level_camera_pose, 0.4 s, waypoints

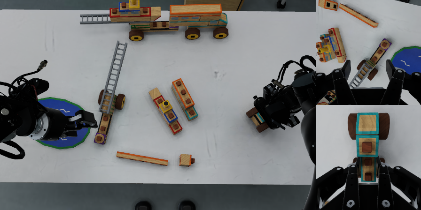R 349 937 235, 5 100 7, 52 3 -86, 31. L -193 820 155, 42 90 9, -87 43 -26, 66. Camera 1005, 0 97 26, 100 0 0
R587734309505600507552503414031 L452705289542590509413543474066

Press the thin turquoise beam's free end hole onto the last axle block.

R588734308505600507552503414000 L452705289542590509413543474067
